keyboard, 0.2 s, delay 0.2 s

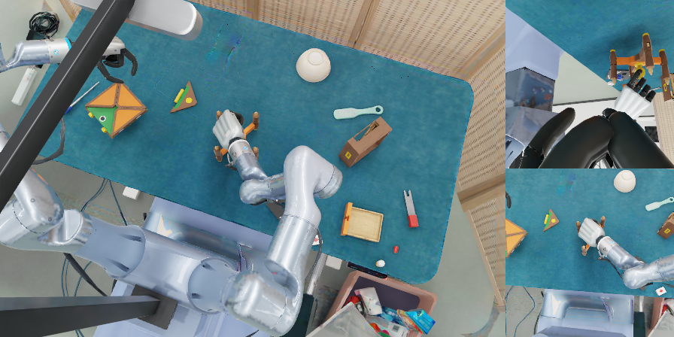R -44 1121 458, 13 99 11, -71 1 71, 15, tips -19 92 112, -40 105 142, -39 76 93, -50 75 74, -64 75 60. L -335 964 557, 51 64 -57, 74 1 67, 28, tips 11 94 121, 34 115 148, 30 72 85, 43 78 70, 57 75 56. Camera 1224, 0 95 30, 100 0 0

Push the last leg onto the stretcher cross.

R> f3 w1 x15 L> a9 r4 s1 z6
